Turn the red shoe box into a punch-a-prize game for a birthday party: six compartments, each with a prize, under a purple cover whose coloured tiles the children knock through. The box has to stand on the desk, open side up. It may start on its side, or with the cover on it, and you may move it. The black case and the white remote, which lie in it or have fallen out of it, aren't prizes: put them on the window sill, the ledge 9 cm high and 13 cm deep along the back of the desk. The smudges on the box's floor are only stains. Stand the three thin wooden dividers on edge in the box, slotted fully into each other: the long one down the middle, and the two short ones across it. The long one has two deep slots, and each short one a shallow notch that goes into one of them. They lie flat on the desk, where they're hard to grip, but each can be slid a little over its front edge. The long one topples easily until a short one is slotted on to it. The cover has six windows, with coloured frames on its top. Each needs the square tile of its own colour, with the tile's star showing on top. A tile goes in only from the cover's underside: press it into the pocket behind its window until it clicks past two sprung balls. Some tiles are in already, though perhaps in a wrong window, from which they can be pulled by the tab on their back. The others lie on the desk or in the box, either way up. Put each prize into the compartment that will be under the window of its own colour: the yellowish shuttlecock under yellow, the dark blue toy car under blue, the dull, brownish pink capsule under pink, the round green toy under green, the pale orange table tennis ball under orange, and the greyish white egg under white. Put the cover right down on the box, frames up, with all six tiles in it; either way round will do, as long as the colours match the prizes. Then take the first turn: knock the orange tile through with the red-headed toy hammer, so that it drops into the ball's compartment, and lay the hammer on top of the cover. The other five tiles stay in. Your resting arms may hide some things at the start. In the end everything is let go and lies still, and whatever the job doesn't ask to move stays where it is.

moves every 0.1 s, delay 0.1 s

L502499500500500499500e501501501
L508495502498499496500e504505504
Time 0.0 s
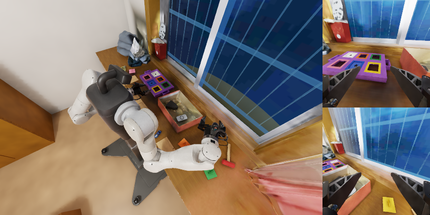C556 R578662336537526589592498462083e489687284 L470699441576529558561496421083e362671352

L516491504497498493500e508510508
L524486505495498490500e512515513
L531483504493497487500e515518518
L537479504492497485500e519521522
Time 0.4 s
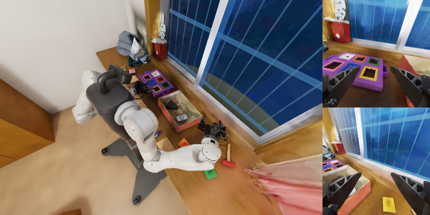C556 R578662336537526589592498462083e489687284 L477694443577523559563484424083e366676356

L544477501490499484500e524522526
L548475498488501484500e528523530
L552475493487502486500e531521534
L556475488486504488500e535519538
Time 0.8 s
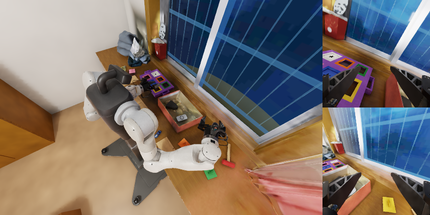C556 R578662336537526589592498462083e489687284 L495685443581515557558458430083e376684367

L559474480485507490500e538516541
L558475474486509493500e539511543
L556477467488511496500e540506544
L553481461489513500500e540500544
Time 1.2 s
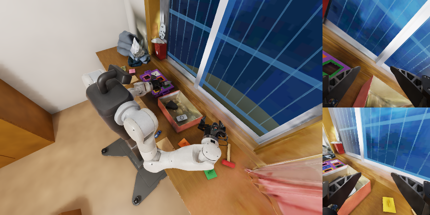C556 R578662336537526589592498462083e489687284 L519675433588516545544436437083e391690383

L548486457491514503500e540495545
L540490456494514507500e539490544
L532496457497514510500e538485542
L525500459500514512500e536481541
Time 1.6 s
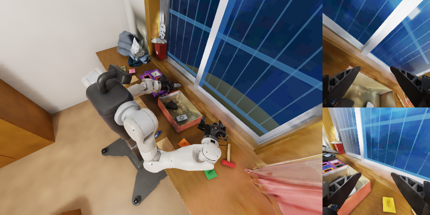C556 R578662336537526589592498462083e489687284 L538670413593529522536431437083e409687403

L517506465502512514500e533477538
L510509472504510515500e530475534
L504512479506508516500e527474530
L499512486507507515500e523474526
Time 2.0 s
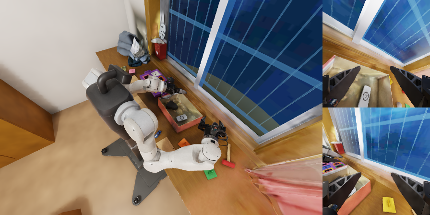C556 R578662336537526589592498462083e489687284 L543674400587548509540442429083e421678417

L496512492507506513500e518476522
L495511497507504512500e514478518
L494509500506502510500e512482514
L496506502504501507500e508486510
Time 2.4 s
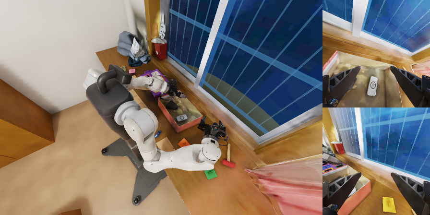C556 R578662336537526589592498462083e489687284 L541678397579561508543454422083e427670424

L497504502502501504500e504492506
L499502502e501497502
hold
hold
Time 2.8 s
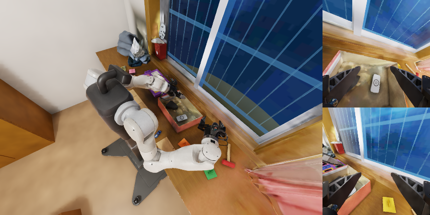C556 R578662336537526589592498462083e489687284 L540680397576564509544459421083e430666427

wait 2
L502503494500501502500e506497500
L508509478500506506500e519489500
L515516458501512511500e536478499
L515523450503514516500e548466496
L512528453507514519500e553455493
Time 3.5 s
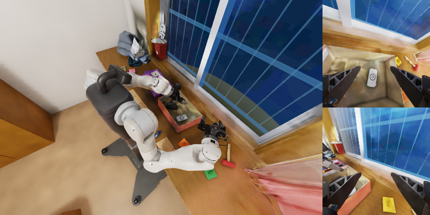C556 R578662336537526589592498462083e489687284 L543685385568573500539464415083e439660426

L508528468511511519500e551448488
L505525486514507518500e545446484
L504518502515503515500e536450481
L504509512514500511500e526459482
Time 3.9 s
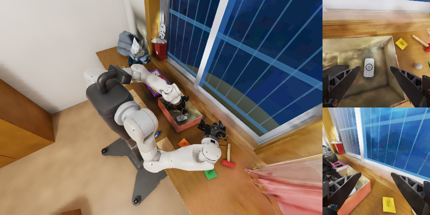C556 R578662336537526589592498462083e489687284 L545696372546589504533487406083e458641421

L503503512509499506500e515475488
L502500507504500502500e506490495
L501500502
hold
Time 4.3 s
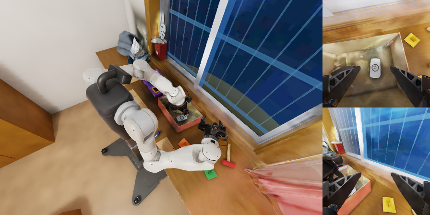C556 R578662336537526589592498462083e489687284 L546698376538591514534500406083e464632417

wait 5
L498515500500500500490
L495530501500500500490
L492537503500500501494
L495536503e498510499
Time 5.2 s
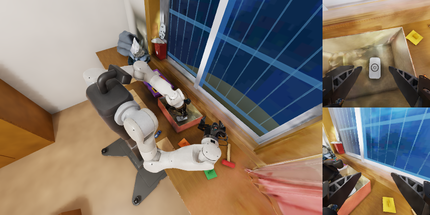C556 R578662336537526589592498462083e489687284 L545707375538591513533500405074e464635416

L498537502e500510496
L500537501
L499526501
L499526500
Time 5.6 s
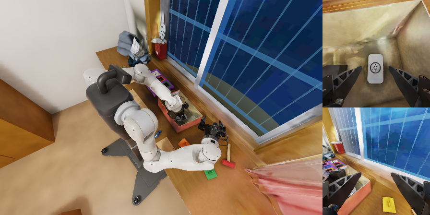C556 R578662336537526589592498462083e489687284 L544719376538591513533500406074e464639415

L501532500
L498525500
L499509502500500500460
L501500501500500499460
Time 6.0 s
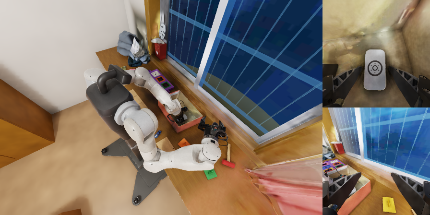C556 R578662336537526589592498462083e489687284 L544729376538592513533500406067e463643413

L500500501500500500460
L500501501500500500460
L500501501500500500460
L500500501500500500460
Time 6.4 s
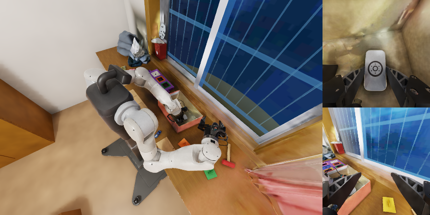C556 R578662336537526589592498462083e489687284 L545729376538591513532500405050e463643413

L500495501
L500490501
L500468500
L500450500
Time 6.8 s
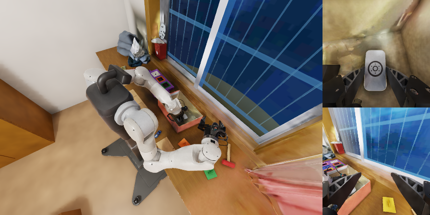C556 R578662336537526589592498462083e489687284 L544725376538592513533500405050e463641414

L502440499
L501441499
L501440501
L501440503
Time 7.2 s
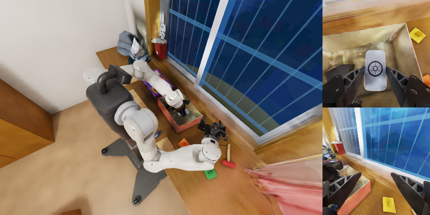C556 R578662336537526589592498462083e489687284 L544703376538592513533500405050e463631418

L501462512e496469509
L500484517e494476510
L499496521
L499497514
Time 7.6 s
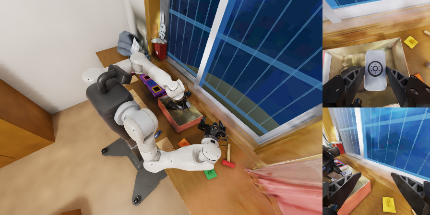C556 R578662336537526589592498462083e489687284 L544689382538591513533500405050e461621422

L499497511
L499497510e496488504
L499498508e497487503
L500497509
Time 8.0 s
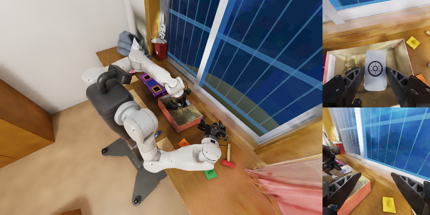C556 R578662336537526589592498462083e489687284 L544689386538591513532500405050e460619424

L499498508
L499498508
L500499505
L500499502
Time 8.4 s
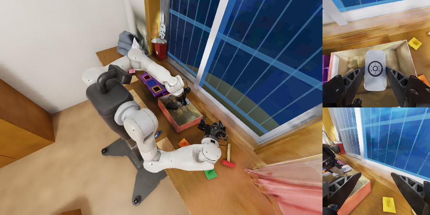C556 R578662336537526589592498462083e489687284 L544688388538592513532500405050e458617425

hold
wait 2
L506499511500498498490e497501503
L519499539499493494490e491504509
L532500581499487489490e482508518
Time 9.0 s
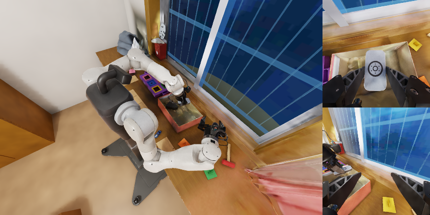C556 R578662336537526589592498462083e489687284 L546688391540590513534498406050e457618427

L532502621502483486490e474511524
L518504649505481485490e468513526
L495508664507481488490e464514526
L488507601504488495490e478509514
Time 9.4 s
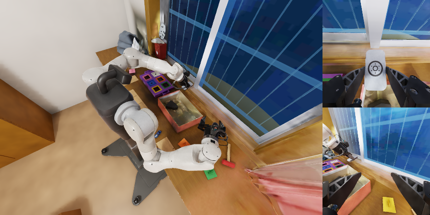C556 R578662336537526589592498462083e489687284 L556688442554580527553493415050e447621435

L475508594505490497490e479508512
L465508604508492496490e474509513
L445511622509487499490e470509515
L463508568505493500490e483506507
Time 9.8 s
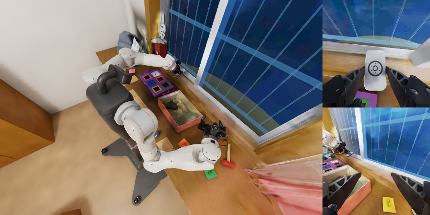C556 R578662336537526589592498462083e489687284 L544691486553573543564498424050e437625441

L486503523502497500490e495503502
L497501504
hold
L502501499
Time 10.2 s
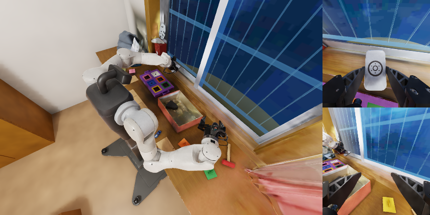C556 R578662336537526589592498462083e489687284 L537692498551572548568500427050e433626443

L502501499
hold
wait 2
L507512506
L513524512
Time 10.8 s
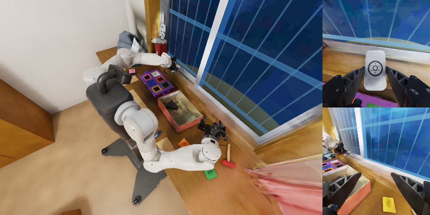C556 R578662336537526589592498462083e489687284 L538692498551572547568500426050e434627442

L508521511
L500516510
L499516506
L499521501
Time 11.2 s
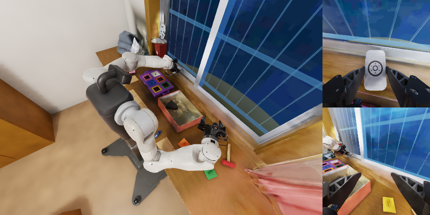C556 R578662336537526589592498462083e489687284 L542700501551572547568500427050e441631438

L499517502
L498511502500500501522
L496509500499500502522
L496507499499500502519
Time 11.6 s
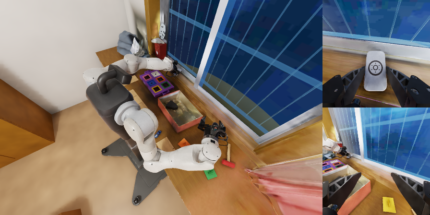C556 R578662336537526589592498462083e489687284 L542705501551571547568500427060e443634436

hold
hold
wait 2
L495489495
L490478490
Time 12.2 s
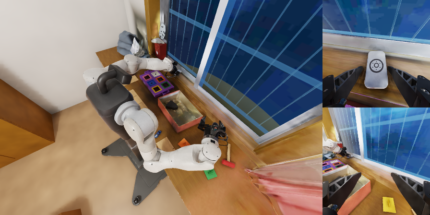C556 R578662336537526589592498462083e489687284 L541705501550572547568500427070e442633437

L486465486
L486461479
L492475486
L500492492
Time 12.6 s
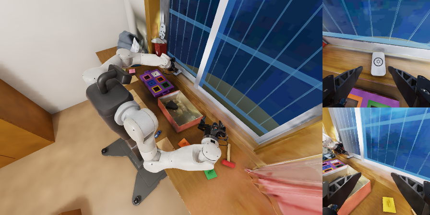C556 R578662336537526589592498462083e489687284 L535693497550572548569500427070e432627443

L500501498
hold
hold
L500499500501501500500e498499501
L502496501505503500500e498496501
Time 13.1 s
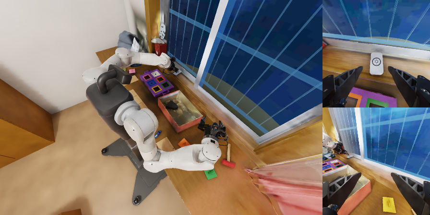C556 R578662336537526589592498462083e489687284 L535692495551572547567500426070e430625444

L504490502509507500500e497491502
L505484502513510500500e495486502
L505481501516513501500e493482503
L505482496518517502500e492479502
